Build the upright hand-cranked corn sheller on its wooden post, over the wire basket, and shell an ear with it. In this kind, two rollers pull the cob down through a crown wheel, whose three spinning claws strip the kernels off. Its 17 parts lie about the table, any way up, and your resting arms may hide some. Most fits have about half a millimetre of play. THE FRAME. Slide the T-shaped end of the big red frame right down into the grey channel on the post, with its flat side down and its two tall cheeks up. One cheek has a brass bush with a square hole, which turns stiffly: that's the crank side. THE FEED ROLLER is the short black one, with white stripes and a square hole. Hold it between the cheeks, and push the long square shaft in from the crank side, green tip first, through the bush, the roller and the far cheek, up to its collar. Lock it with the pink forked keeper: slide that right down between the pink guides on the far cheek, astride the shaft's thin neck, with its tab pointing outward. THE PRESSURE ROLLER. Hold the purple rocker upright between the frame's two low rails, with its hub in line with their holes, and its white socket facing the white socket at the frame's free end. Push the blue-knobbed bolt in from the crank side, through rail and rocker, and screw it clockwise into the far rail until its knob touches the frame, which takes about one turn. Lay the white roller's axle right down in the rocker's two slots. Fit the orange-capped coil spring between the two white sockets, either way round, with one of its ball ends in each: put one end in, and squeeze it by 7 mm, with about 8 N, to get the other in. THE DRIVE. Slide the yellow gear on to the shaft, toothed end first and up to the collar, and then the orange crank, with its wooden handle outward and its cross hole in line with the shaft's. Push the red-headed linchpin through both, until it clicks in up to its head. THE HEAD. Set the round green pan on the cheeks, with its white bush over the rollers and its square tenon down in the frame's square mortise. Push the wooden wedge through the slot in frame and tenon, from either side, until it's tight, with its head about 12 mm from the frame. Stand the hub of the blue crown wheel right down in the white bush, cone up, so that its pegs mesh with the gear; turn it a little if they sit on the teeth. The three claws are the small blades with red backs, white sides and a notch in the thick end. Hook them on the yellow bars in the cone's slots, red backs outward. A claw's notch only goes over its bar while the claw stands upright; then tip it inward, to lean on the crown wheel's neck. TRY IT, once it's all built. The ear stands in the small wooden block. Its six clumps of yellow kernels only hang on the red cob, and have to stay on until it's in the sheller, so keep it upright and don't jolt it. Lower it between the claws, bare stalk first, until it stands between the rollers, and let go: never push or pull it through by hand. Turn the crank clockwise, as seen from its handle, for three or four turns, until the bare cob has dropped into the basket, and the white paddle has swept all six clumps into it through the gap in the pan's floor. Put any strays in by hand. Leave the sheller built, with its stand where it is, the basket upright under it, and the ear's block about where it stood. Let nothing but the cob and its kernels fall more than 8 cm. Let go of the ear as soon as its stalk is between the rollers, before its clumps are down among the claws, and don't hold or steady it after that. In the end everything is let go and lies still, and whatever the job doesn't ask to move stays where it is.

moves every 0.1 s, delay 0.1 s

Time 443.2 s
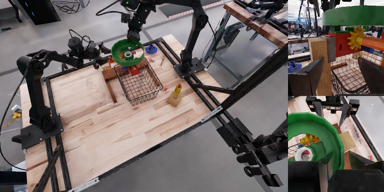C560 R479621412450586498495499600024 L455643404600497493493501400057

R505492501
R502497500
hold
hold
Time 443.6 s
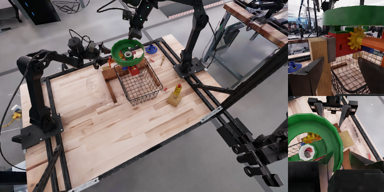C560 R480618412450586498495499600024 L455643404600497493493501400057

R503496502501498502500
R513487505506495505500
R527476509512491509500
R539469512518489512500
R547468516522488513500
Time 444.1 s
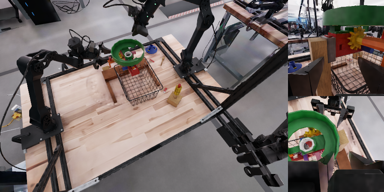C560 R487612415442582502487488598024 L455643404600497493493501400057

R551470517524488514500
R551476516524489512500
R546481514522491511500
R537487511517494508500
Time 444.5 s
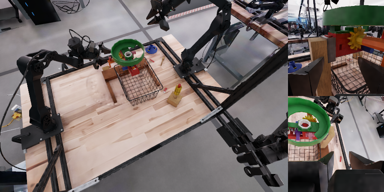C560 R507600421427567514475455586024 L455643404600497493493501400057

R524493507511497505500
R510497503504499502500
R502500501
hold
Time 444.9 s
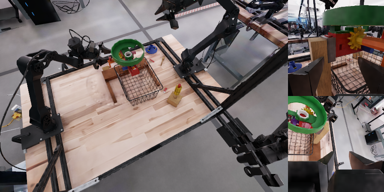C560 R515597424422560519475443578024 L455643404600497493493501400057

hold
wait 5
R497506501502499498500
R491522503505498492500
R483546506509497483500
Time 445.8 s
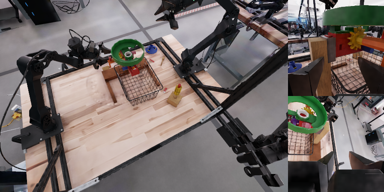C560 R514599424423561519474442577024 L455643404600497493493501400057

R481568510512494475500
R485587513514492469500
R495599514514489465500
R509603514512487462500
